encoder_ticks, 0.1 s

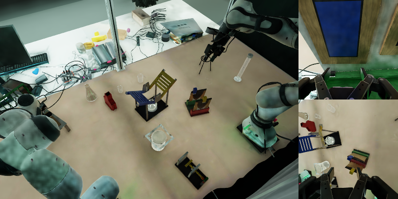R joints -19 -28 22 -134 36 103 -7, 406 -372 377, -1 42 -91, -5 -91 -42, 61. L joints 22 35 -9 -105 33 167 146, 741 703 116, 45 19 -87, -37 93 1, 80. Camera -189 381 1154, 52 -29 -80, -49 -87 0
1831,1730,2295,523,2458,3224,1963,61,2302,2448,1942,852,2425,3945,3704,80

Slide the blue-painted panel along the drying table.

1831,1730,2295,523,2458,3224,1963,62,2293,2462,1956,855,2437,3973,3694,80
